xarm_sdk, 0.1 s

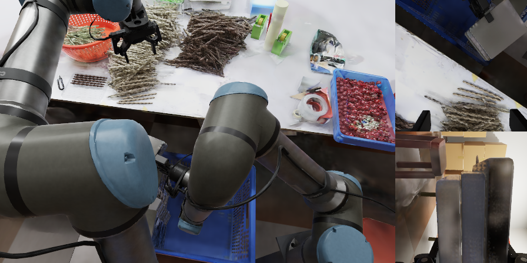R 471 162 -78, 64 77 -6, 1 7 100, 64. L 656 115 300, 0 0 -100, -27 96 0, 88. Camera 11 48 844, 52 -10 -85, -18 -98 0
right.set_servo_cartesian([471.4, 161.8, -77.9, 93.5, 2.2, 140.4])
right.set_gripper_position(620)
left.set_servo_cartesian([656.2, 115.2, 299.6, 179.9, -0.2, -164.6])
left.set_gripper_position(850)

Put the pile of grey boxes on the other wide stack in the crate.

right.set_servo_cartesian([476.4, 176.9, -167.5, 95.6, 1.5, 149.0])
right.set_gripper_position(241)
left.set_servo_cartesian([656.2, 115.2, 299.7, 179.8, -0.2, -164.6])
